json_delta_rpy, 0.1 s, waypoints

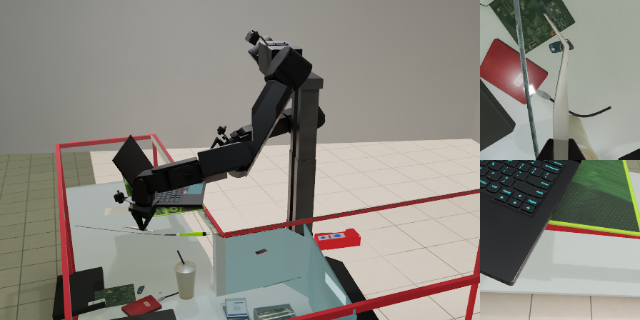R 345 -169 74, 85 11 -52, 21 -97 15, 99. L 637 331 17, 12 -6 -99, -41 -91 1, 8. Base. Camera 530 1871 807, -14 -93 -34, -99 14 0

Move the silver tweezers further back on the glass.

{"right": {"position": {"x": 0.4, "y": -0.1, "z": -0.1}, "rotation": {"roll": -0.1, "pitch": 0.6, "yaw": -0.3}}, "left": {"position": {"x": 1.1, "y": 0.0, "z": 1.2}, "rotation": {"roll": 0.0, "pitch": -0.2, "yaw": 0.1}, "grip": 0.03}, "base": {"forward": -0.1, "left": 0.0, "turn_left": 0.0}}
